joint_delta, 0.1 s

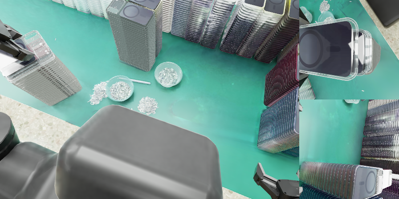R joints 54 -8 -41 -160 -23 48 31, 255 -322 209, 78 23 -58, 28 -96 0, 107. L joints -68 118 -53 -131 -107 -66 37, 272 464 326, 32 -19 -93, 51 86 1, 75. Camera 55 -17 854, 35 15 -92, 38 -92 0

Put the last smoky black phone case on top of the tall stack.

L503494478506497511485487
